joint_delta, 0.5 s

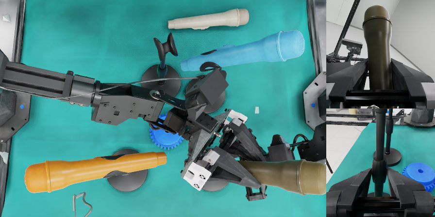R joints 38 7 59 -146 59 168, -165 -104 131, -16 97 -18, 99 16 0, 23. L joints -7 23 -1 -136 40 109, -170 -143 328, -56 -82 15, -67 55 50, 33. Camera -161 5 798, 20 1 -98, 1 -100 -1

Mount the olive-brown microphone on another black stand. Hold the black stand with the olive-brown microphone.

R523562504503617532477 L500539450496534480467
